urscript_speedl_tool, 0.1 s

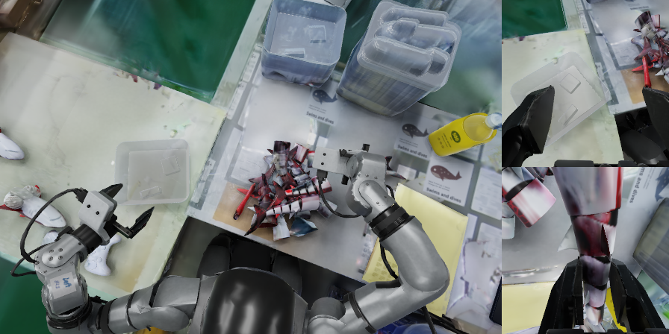R 244 693 153, 14 95 29, 16 -31 93, 22. L -230 627 57, 47 58 67, 83 -4 -55, 80. Camera 858, 2 98 20, 100 -2 0

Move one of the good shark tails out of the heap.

speedl(in_tool([-0.169, 0.034, 0.118, -0.22, -0.27, 0.12]), a=5) # right
rq_move(255) # right
speedl(in_tool([0.000, 0.000, 0.000, 0.00, 0.00, 0.00]), a=5) # left
rq_move(0) # left
